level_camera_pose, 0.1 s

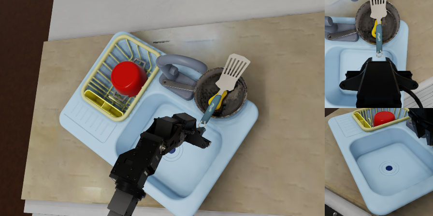R -146 652 136, 16 95 28, 84 2 -54, 27. Camera 799, -29 92 26, 95 31 0
R464663284516595528584502446027

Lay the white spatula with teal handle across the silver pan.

R460661280516595528585501447028
